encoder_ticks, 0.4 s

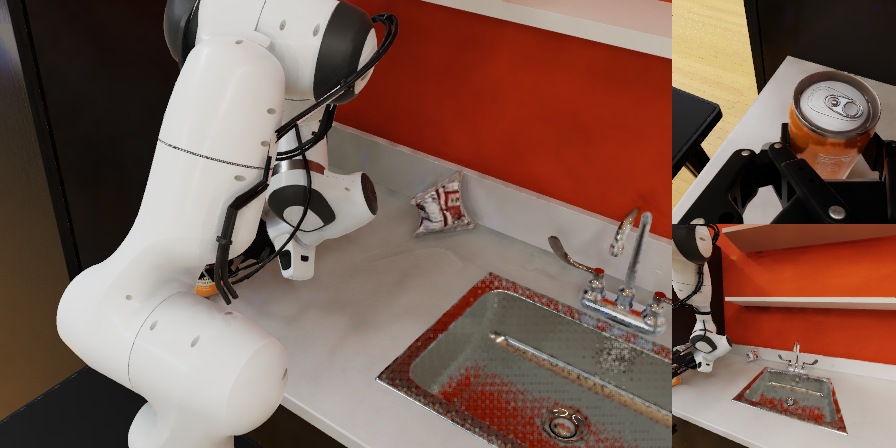R joints 5 27 19 -130 69 127 27, 369 365 171, -35 78 -52, 91 41 0, 57. Camera -350 -471 953, 67 51 -54, 61 -79 1
2109,2353,2263,564,2831,3492,2353,57

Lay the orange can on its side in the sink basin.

2106,2228,2215,507,2740,3484,2456,17
